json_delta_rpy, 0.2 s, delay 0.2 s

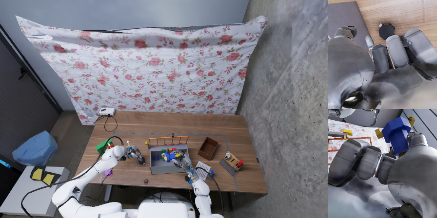R 380 -45 330, -5 89 46, -97 -16 19, 33, tips -53 -140 234, -51 -183 235, -22 -137 133, -3 -139 130, 16 -145 125. L 448 188 135, -45 -41 -79, 76 29 -58, 23, tips -74 146 220, -72 176 220, -35 144 124, -15 144 123, 4 153 118. Camera -81 -19 1332, 65 3 -76, 3 -100 -2

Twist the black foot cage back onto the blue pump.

{"right": {"grip": 0.00}, "left": {"position": {"x": 4.5, "y": 6.2, "z": -11.8}, "rotation": {"roll": 5.4, "pitch": -3.5, "yaw": -5.3}, "grip": 0.28}}
